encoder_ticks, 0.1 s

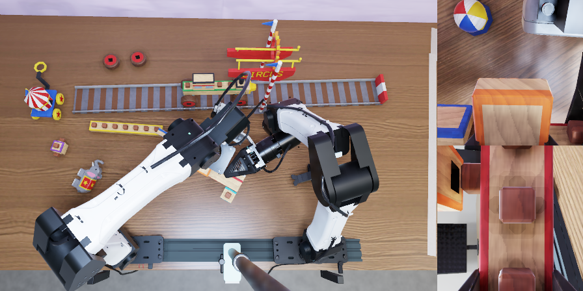R joints 16 116 65 -83 -72 -52, 192 -25 143, -48 85 -22, 21 -13 -97, 31. L joints -48 91 80 -66 -4 -18, 233 17 195, 22 -12 -97, -48 -88 0, 31. Camera 40 21 912, 28 -2 -96, 0 -100 2
2231,3363,2785,1101,1228,1451,31,1497,3079,2957,1296,1998,1843,31

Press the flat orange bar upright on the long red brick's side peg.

2231,3363,2785,1101,1228,1451,0,1497,3083,2954,1300,2002,1843,0
